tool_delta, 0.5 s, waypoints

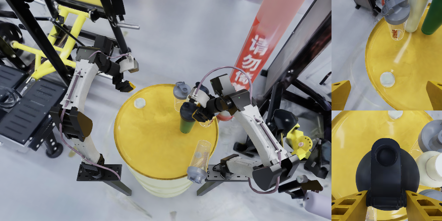R 136 735 413, -52 82 25, 44 0 90, 42. L -153 693 563, 64 74 18, 13 13 -98, 93. Camera 986, 0 87 49, 100 0 0

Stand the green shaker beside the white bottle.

R467509507503498497495 L500501500500500500501
